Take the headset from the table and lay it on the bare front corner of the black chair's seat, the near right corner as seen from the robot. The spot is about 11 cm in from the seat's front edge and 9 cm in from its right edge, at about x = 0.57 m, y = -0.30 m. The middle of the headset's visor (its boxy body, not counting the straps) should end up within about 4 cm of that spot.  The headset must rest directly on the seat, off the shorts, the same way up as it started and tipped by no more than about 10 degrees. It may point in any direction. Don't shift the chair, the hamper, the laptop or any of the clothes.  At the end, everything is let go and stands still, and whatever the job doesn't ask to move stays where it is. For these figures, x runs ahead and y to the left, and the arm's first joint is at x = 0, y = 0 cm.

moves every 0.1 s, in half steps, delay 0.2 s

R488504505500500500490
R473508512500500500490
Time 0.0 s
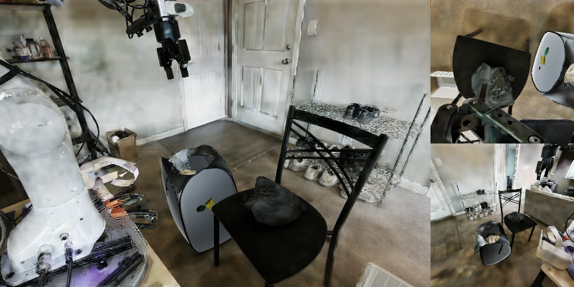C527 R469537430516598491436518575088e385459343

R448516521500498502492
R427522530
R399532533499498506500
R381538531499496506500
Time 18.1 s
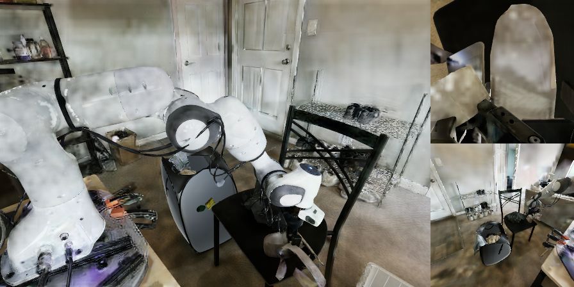C527 R563689395490600501495498600081e481548373

R507464493
R503440494
R498418496
R491392493
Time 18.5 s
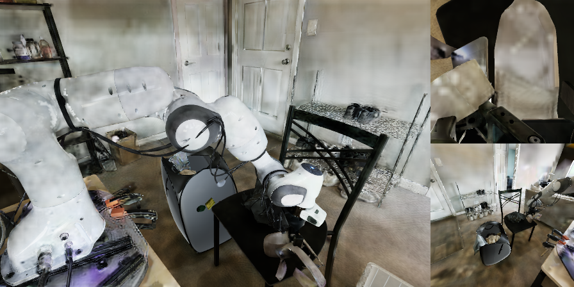C527 R565687394492600502495498600081e482545373

R481376492
R473376490
R465386487496498504500
R459408484495498506500
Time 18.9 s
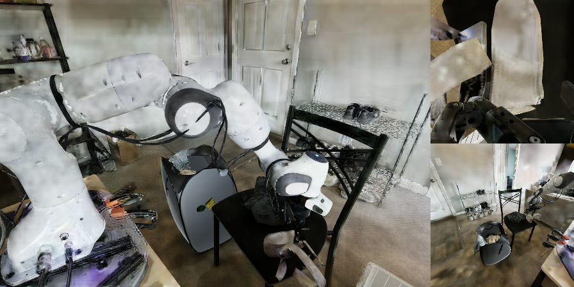C527 R569673395494600502495498600081e482536373

R457430484495498508500
R459454484495500508500
R461472484495500506500
R465482485495500506500
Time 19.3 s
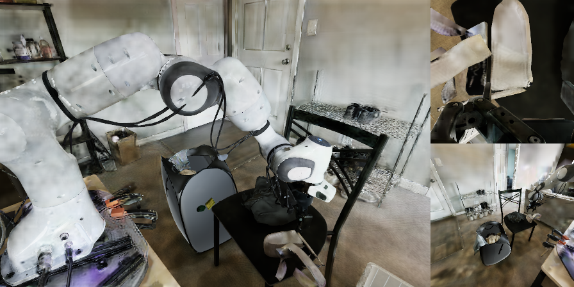C527 R569663395494600502495498600081e481526373

R469486485495500506500
R473486488
R475484488
R477486488
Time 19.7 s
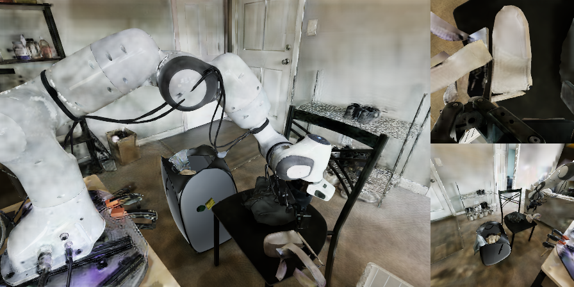C527 R567662395493600502495498600081e481524372

R481490490
R484496495
R490500497
R496504502
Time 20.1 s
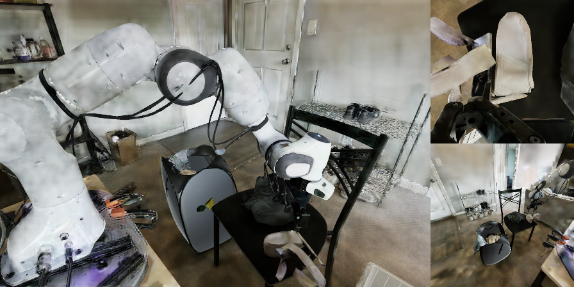C527 R565660393492600501495499600081e480521372

R500504502
R504504502
R504502500
R506502501
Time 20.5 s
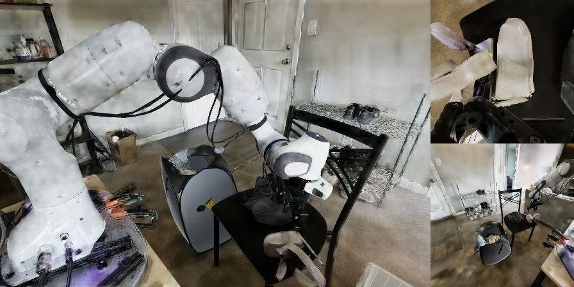C527 R564660393491600500494499600081e480520373

R506502501
R506502501
R506502501
R506502503
R504502502
R504502502
R504504502
R504504502
R504504500
R502504500
R502506500
R502506500
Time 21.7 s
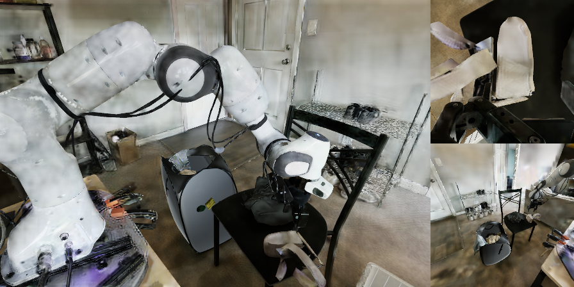C527 R564660393491600500495500600081e480520373

R502504500
hold
hold
hold
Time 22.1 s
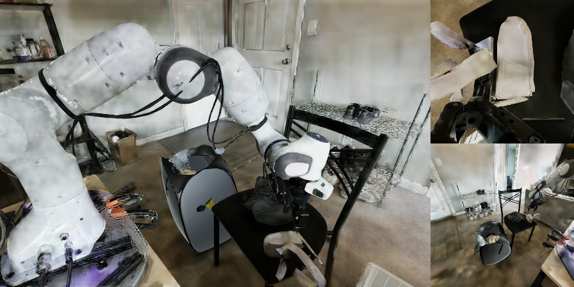C527 R564661393491600500495500600081e480521373

hold
hold
hold
hold
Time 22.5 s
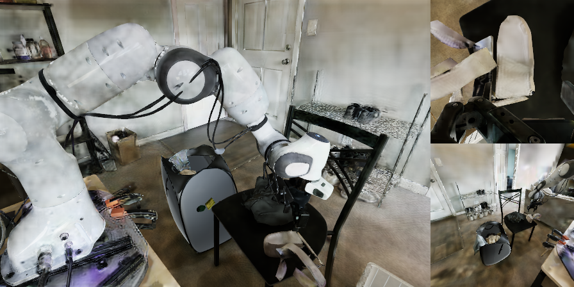C527 R565661393491600500495500600081e480521373

hold
hold
hold
hold
